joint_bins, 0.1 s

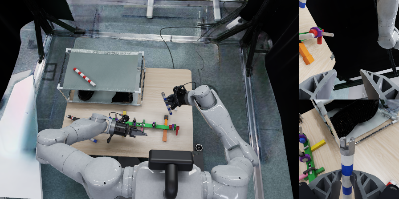R joints -63 -60 54 -91 21 49 43, 453 -19 159, 21 68 -70, 84 -49 -23, 16. L joints 33 -28 21 -86 -93 14 -63, 252 95 153, -13 -98 -17, -40 -11 91, 35. Camera -23 53 1304, 38 2 -92, 5 -100 0

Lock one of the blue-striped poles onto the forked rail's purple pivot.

107 124 146 120 141 129 120 3 128 128 128 128 128 128 128 115
